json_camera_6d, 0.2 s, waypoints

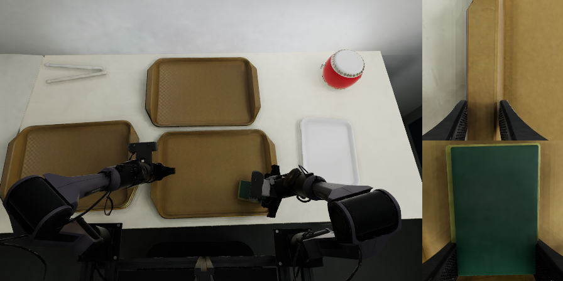R 176 177 921, -26 28 92, 16 -93 33, 56. L -191 104 924, 6 7 100, 100 -7 -5, 27. Camera 942, 2 -36 -93
{"right": {"position": [0.176, 0.177, 0.921], "rotation": [-0.951, -0.238, -0.198, 0.163, -0.929, 0.333], "gripper": 0.056}, "left": {"position": [-0.191, 0.104, 0.924], "rotation": [-0.062, -0.995, 0.073, 0.996, -0.066, -0.052], "gripper": 0.027}}

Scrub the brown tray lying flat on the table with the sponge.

{"right": {"position": [0.149, 0.195, 0.919], "rotation": [-0.955, -0.217, -0.203, 0.134, -0.924, 0.358], "gripper": 0.015}, "left": {"position": [-0.191, 0.106, 0.926], "rotation": [-0.065, -0.995, 0.081, 0.996, -0.069, -0.048], "gripper": 0.000}}
